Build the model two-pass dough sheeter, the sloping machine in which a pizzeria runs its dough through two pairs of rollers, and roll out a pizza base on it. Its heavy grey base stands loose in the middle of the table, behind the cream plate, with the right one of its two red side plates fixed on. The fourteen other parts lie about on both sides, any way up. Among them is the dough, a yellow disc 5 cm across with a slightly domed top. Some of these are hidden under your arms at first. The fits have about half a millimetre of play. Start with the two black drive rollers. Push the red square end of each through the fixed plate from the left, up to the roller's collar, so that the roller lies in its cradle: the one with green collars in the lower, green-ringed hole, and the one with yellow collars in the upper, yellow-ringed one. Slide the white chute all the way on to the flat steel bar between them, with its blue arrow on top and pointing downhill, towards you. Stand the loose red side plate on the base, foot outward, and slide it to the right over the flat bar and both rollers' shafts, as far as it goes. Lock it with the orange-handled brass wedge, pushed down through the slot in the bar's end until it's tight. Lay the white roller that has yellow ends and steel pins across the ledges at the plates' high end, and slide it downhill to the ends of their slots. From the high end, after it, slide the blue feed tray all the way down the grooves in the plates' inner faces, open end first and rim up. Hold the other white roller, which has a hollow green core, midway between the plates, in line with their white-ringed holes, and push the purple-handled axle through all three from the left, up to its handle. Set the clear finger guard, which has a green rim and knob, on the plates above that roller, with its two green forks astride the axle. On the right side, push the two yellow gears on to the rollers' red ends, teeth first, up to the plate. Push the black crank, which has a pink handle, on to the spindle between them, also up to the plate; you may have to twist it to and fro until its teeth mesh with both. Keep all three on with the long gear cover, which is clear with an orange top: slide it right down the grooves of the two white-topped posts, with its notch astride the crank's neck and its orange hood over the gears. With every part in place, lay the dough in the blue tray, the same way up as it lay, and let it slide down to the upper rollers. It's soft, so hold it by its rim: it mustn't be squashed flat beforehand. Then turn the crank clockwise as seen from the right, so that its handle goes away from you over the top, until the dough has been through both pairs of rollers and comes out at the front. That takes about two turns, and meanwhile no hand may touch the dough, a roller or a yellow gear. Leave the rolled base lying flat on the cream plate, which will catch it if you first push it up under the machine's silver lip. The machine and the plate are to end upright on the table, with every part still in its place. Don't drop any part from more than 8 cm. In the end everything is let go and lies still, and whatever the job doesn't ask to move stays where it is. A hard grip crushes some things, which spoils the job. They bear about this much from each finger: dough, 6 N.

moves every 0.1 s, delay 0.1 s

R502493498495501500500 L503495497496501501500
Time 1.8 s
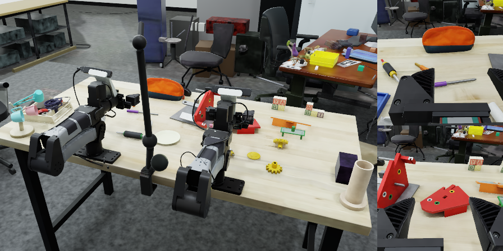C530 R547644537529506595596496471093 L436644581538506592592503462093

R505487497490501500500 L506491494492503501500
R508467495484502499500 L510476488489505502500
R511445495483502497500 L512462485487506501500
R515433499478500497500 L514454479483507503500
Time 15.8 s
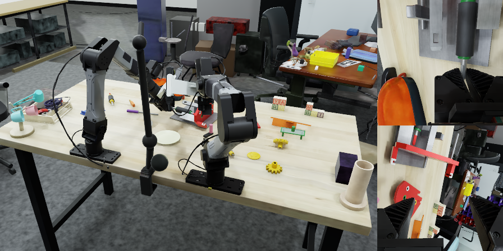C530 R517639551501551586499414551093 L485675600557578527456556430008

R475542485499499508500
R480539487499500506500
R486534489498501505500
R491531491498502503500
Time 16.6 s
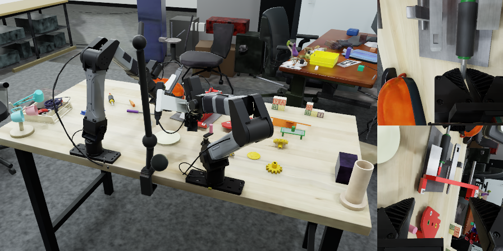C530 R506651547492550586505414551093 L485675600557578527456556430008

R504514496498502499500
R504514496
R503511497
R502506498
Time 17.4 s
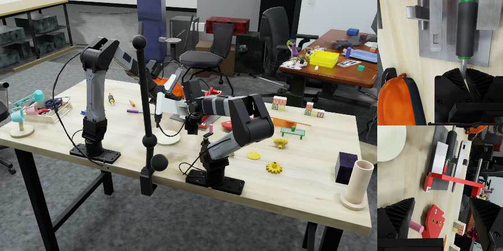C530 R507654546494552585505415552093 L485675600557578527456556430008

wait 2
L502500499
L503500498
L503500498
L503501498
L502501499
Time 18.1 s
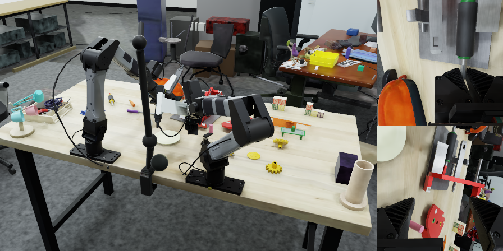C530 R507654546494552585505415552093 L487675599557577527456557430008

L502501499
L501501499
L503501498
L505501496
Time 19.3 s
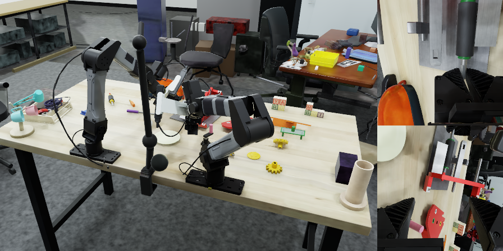C530 R507654546494552585505415552093 L491675596556578527457556429008

L511495498
L512495498
L511495498
L512495498
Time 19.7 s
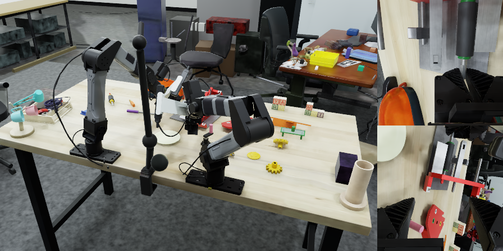C530 R507654546494552585505415552093 L492675595556578528457556429008

L513495497
L513494497
L513495497
L512495497
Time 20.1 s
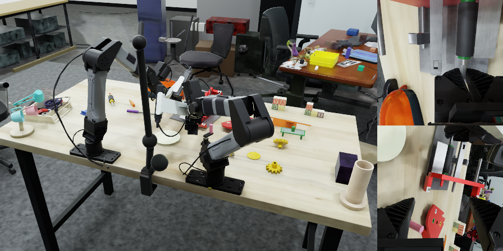C530 R507654546494552585505415552093 L494675594556578528457557430008

L512495498
L510495499
L510495499
L510495499
L510495499
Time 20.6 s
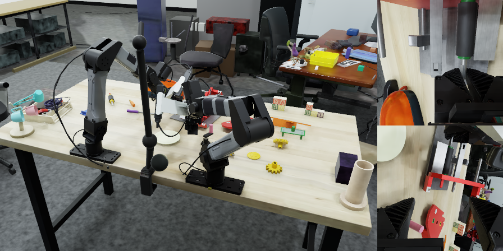C530 R507654546494552585505415552093 L495675594556578528457557430008

L509495499
L509495499
L509495499
L509495499
L509495499500502498514
L509495499500502498514
L509495499500502498512
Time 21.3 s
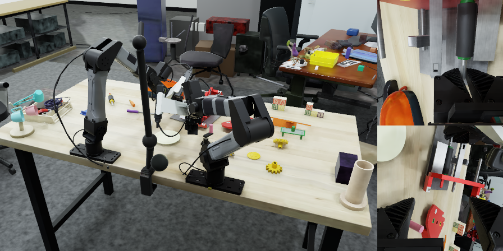C530 R507654546494552585505415552093 L497676591557578526455556430021

L502491508
L501492507
L501493507
L488487503501498499500
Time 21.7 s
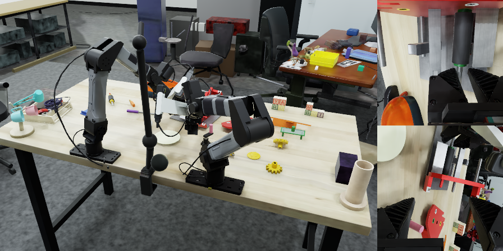C530 R507654546494552585505415552093 L497675592557578526455556431022

L475480500500497500500
L464475501499491499500
L458470506500484498500
L452483508496474498500
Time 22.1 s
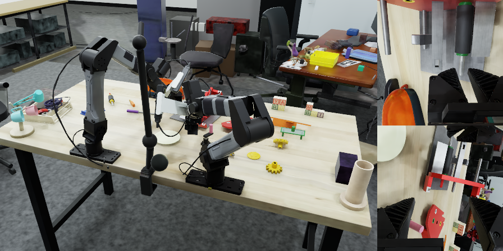C530 R507654546494552585505415552093 L491667593557577528460556428022

L447496510491466498500
L441504515489459497500
L437505517489455496500
L437504517489454494515
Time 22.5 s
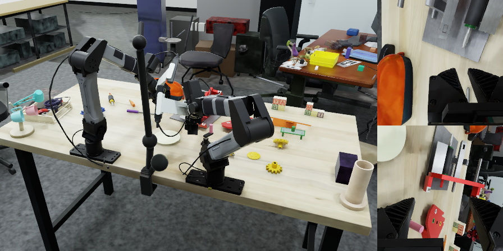C530 R507654546494552585505415552093 L477665596550578538488550414022

L437503517490453494515
L437504517490452493508
L436504516491452492500
L435504515492452491500
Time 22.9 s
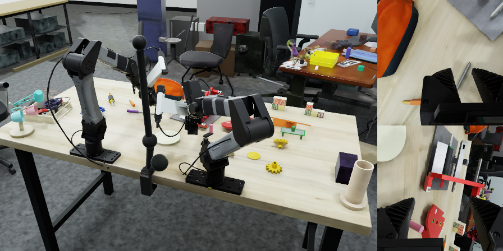C530 R507654546494552585505415552093 L462665602538578549530540413036

L435503514493452491500
L437504513494452490500
L438504513495452490500
L438505513496452489500
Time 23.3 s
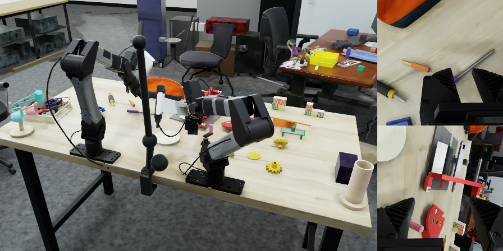C530 R507654546494552585505415552093 L446664608524579557569528433036

L438504514498452489500
L438505513499452489500
L438505513500453489500
L438505512500453489500
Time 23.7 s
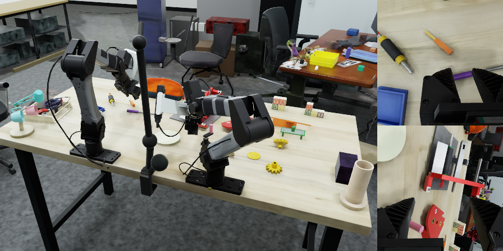C530 R507654546494552585505415552093 L431664613509578562593514468036

L439504513501454489500
L444501514503457491500
L447497515505460492500
L454502514505467494500
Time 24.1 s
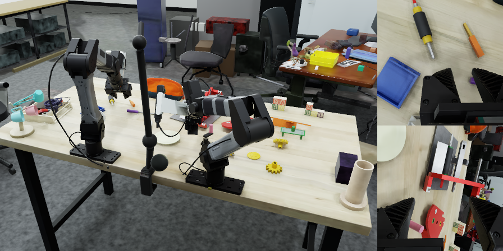C530 R507654546494552585505415552093 L418666617495579562600502506036

L459507513504472496500
L469514509502481499500
L477517507501487502500
L481511503501491503500
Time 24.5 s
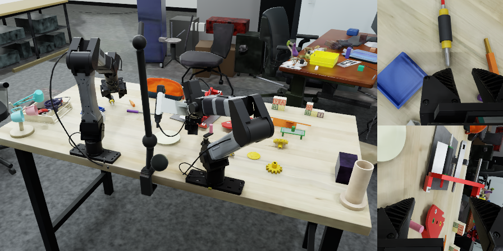C530 R507654546494552585505415552093 L412670622489577563597495523036

L483508498500492504500
L483504496500493504500
L483504495500493505500
L483504494499494505500
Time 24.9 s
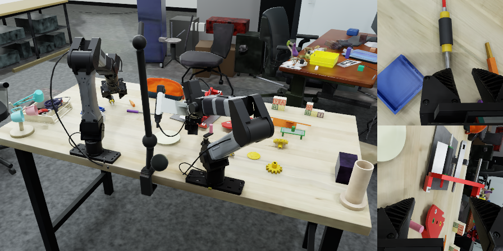C530 R507654546494552585505415552093 L412670623489577563597494524036

L483505494499494505500
L485505494499494504500
L489506494499496503500
L494504496499498502500
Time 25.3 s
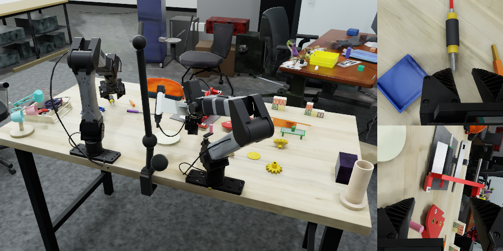C530 R507654546494552585505415552093 L408671623483576562596497529036

L497502498
hold
hold
hold
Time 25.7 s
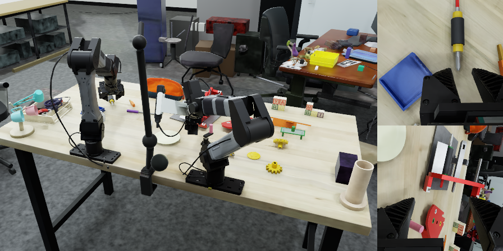C530 R507654546494552585505415552093 L407672622482577562595498530036

hold
L501508503
L500517507
L499526508
L498532507
L499526506
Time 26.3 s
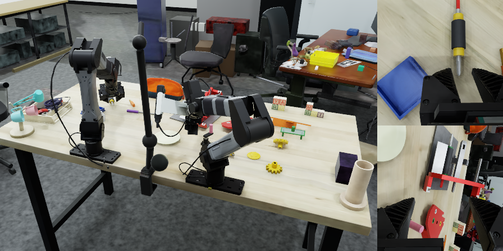C530 R507654546494552585505415552093 L406678625481576563595498531036

L500521505
L502512502
L502506501
L503503500
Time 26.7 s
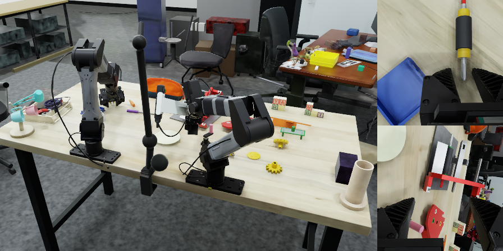C530 R507654546494552585505415552093 L405682626481576562595498531036

L503502501
L503502501
L503502501
L503502501
L503501501
L502500501
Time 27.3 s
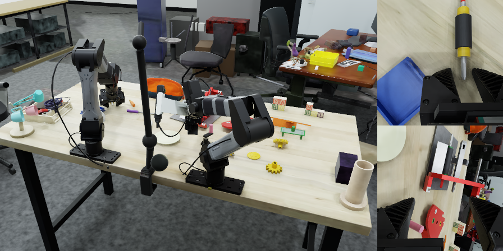C530 R507654546494552585505415552093 L406683626482577562595499530036

hold
hold
hold
hold
L500499501500499500463
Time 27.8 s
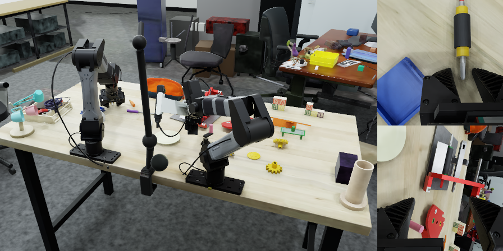C530 R507654546494552585505415552093 L406683626482577562596498529036

L500499501500499500463
L500499501501499500486
L500499501501499500492
L500499501500499500492
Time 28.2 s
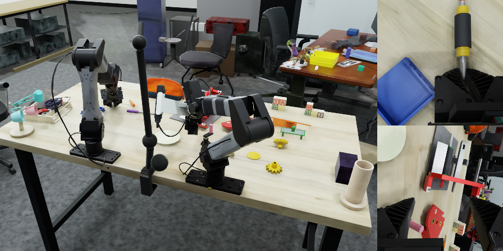C530 R507654546494552585505415552093 L406683626483577562596498530008

L500499500500499500492
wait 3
L498499501
L499498501
L499498501
hold
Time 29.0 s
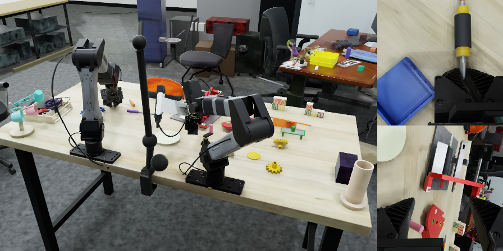C530 R507654546494552585505415552093 L406683626482577561595498530008

hold
hold
hold
hold
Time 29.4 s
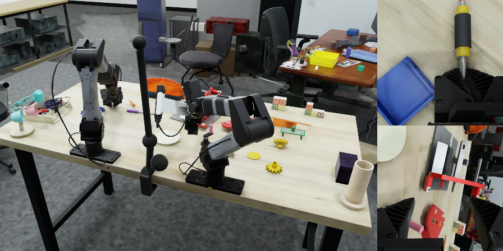C530 R507654546494552585505415552093 L406683626482577561595499531008

L501483503502500500492
L501468505
L504456499502506501492
L508445493503512502492
L515440483501523504492
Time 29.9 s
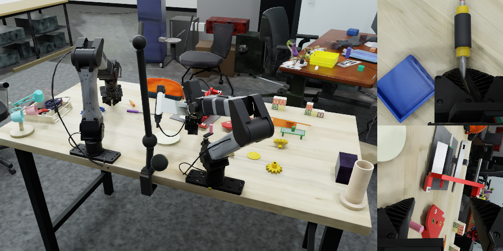C530 R507654546494552585505415552093 L406676623482580557596501528008

L522440476499532505492
L527443471498540506492
L530444470498544506492
L539449473499547505492
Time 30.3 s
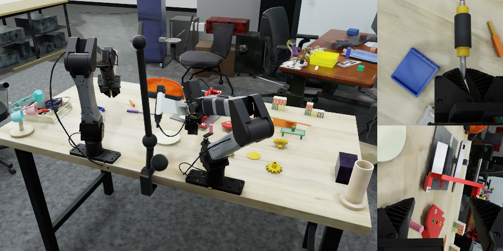C530 R507654546494552585505415552093 L411661611494585553600508498008

L548453476500549504492
L555463481500550503492
L560471483500550502492
L565476485502550500492
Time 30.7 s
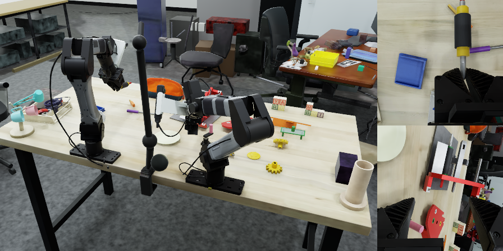C530 R507654546494552585505415552093 L423649604513588545588511455008

L568481487502549499492
L572486489502549498492
L574489490503549497492
L573491493504548496492
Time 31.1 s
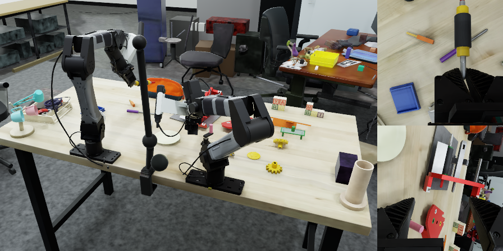C530 R507654546494552585505415552093 L442645601530589535558512420008

L572492494505548494492
L567496499506547493492
L563499502506547491492
L557504508507547490492
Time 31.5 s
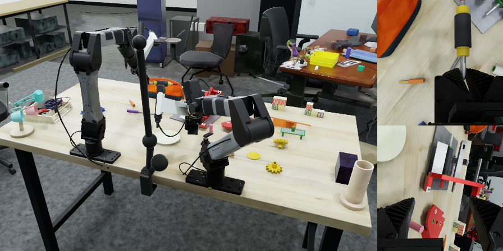C530 R507654546494552585505415552093 L461645603545587521519514403008

L554506512508547488492
L548509518509546486492
L544510521510545484492
L541510521510542483492
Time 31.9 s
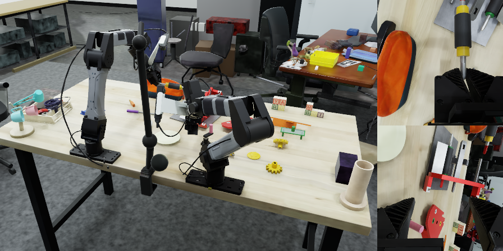C530 R507654546494552585505415552093 L474651612556583504479518404008

L539508519510539482492
L537507509509530484492
L536506501508522485492
L532503492505514488492
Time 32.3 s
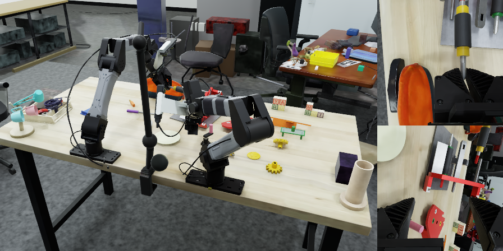C530 R507654546494552585505415552093 L483658619562578492455528415008

L532502488502509490492
L528503484499506492492
L521507481495505494492
L514503483495503495492
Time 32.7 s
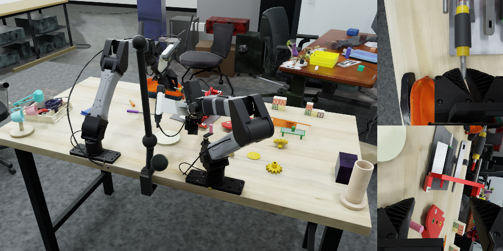C530 R507654546494552585505415552093 L490660619565576493450535420008

L510500486495502494492
L508500487495502495492
L508497487495502495492
L508495488496503494492
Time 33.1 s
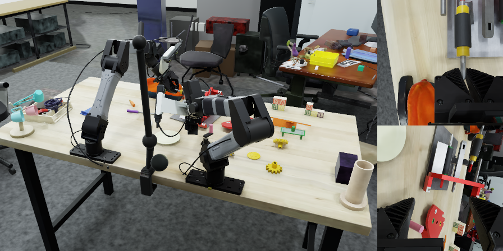C530 R507654546494552585505415552093 L490661618565576492450534420008

L508495488496503494492
L507496489496502495492
L506495492498502496492
L504495495499501497492
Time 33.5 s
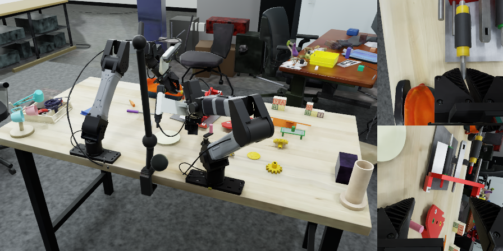C530 R507654546494552585505415552093 L492661616567573488450533419008

L502494498
L501495500
L500495501
L500495501
